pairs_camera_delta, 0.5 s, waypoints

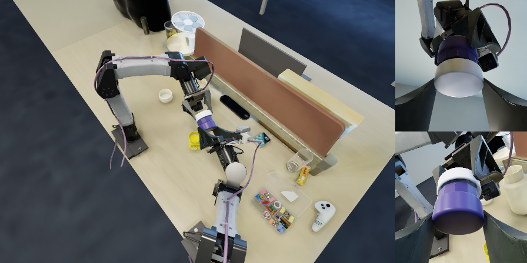R 34 -12 687, -37 -91 20, 76 -17 63, 59. L 18 -61 695, 38 91 -17, 92 -37 8, 60. Camera 877, -1 -51 -86

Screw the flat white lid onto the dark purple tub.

R: position x=+0 y=+0 z=+0 rotation rx=-0.1 ry=+0.1 rz=+0.0 grip=-41 | L: position x=-8 y=-2 z=-18 rotation rx=-2.3 ry=+2.6 rz=+0.7 grip=-41
